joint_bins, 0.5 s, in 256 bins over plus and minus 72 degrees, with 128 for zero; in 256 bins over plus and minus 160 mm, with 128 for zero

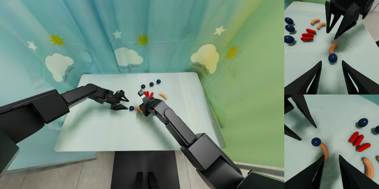R joints -4 6 35 -91 -8 7 56, 466 19 62, 42 40 -82, 68 -74 -2, 37. L joints 38 -37 -70 67 23 -53 4, 473 125 62, -7 -78 -62, -100 2 8, 52. Torso joints 20. Base. Camera 219 25 629, 50 0 -87, 0 -100 0

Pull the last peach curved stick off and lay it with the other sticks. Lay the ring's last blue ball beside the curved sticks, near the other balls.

131 128 131 128 130 129 123 99 128 129 128 127 127 128 129 137 128 128 128 128
